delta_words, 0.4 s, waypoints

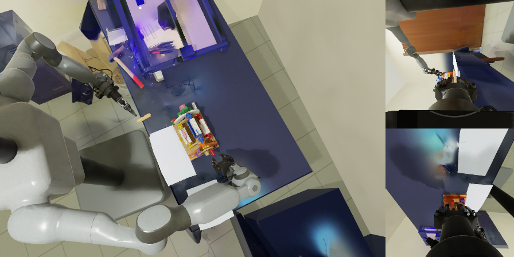R 113 1181 166, -23 87 44, -89 0 -46, 33. L -309 1314 417, 72 2 -69, 3 100 6, 20. Camera 1344, 0 97 25, 100 0 0

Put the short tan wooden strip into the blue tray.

R right 0 open 1 L left 15 down 31 away 11 tipnear 5 tipleft 1 close 1
